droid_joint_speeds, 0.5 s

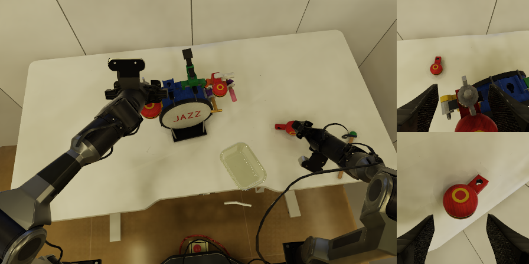R joints -26 97 -33 -70 -30 -100, 358 -362 62, 74 18 -65, 26 81 52, 66. L joints -38 96 -81 41 40 -58, 432 100 244, 76 -7 -65, -7 -100 2, 61. Camera -7 -15 868, 43 -3 -90, -7 -100 -1

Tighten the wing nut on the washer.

[0.00, 0.00, 0.00, 0.00, 0.00, 0.00, 0.34, -0.14, 0.19, -0.24, 0.17, 0.45, -0.44, 0.38]
